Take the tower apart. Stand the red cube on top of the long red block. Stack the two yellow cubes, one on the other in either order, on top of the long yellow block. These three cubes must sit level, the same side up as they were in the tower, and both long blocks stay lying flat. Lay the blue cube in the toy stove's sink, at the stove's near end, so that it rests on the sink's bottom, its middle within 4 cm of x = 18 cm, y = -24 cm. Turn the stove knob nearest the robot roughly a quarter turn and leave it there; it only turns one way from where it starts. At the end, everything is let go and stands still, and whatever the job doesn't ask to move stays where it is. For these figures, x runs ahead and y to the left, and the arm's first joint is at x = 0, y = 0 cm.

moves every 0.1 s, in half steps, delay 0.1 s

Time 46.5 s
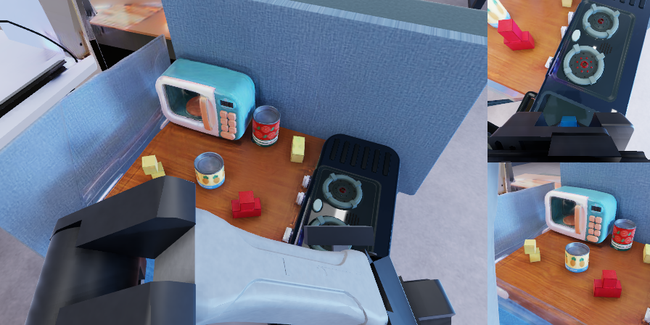C552 R536646285502586550600499497025

R498502500500500502522
R500500500500500502516
hold
hold
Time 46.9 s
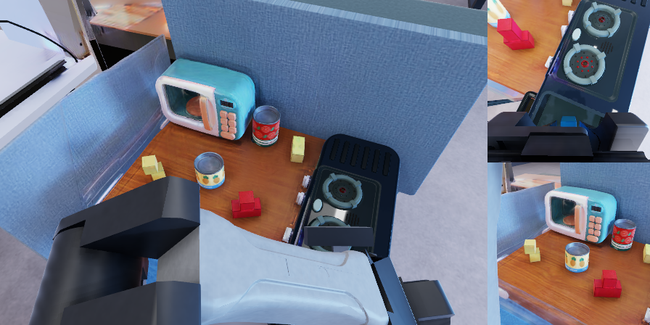C552 R536646285502586550600500497047

hold
hold
R514472498501500492500
R529448498502500484500
R533436497501500482500
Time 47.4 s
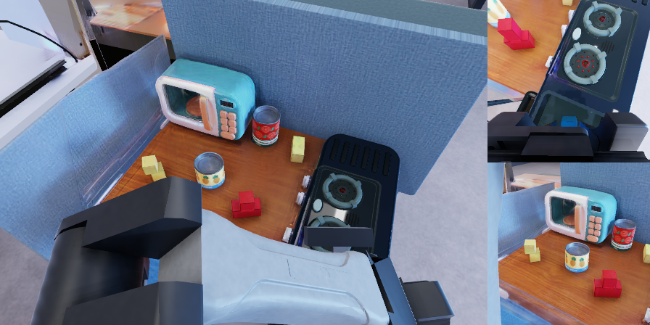C552 R536646285501586550600501497047

R529428494501500482500
R512416500500498484500
R499406508502496484500
R478416523502496486505
